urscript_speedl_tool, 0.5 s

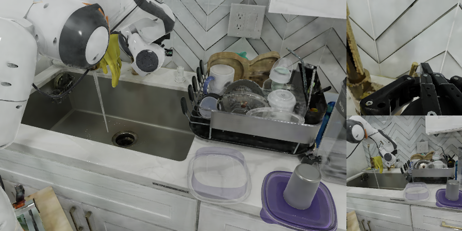R -61 449 1064, 5 30 95, 100 2 -6, 0. Camera 569, 0 60 80, 100 0 0

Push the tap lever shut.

speedl(in_tool([0.005, -0.047, 0.010, -0.01, 0.00, 0.00]), a=5)
rq_move(254)
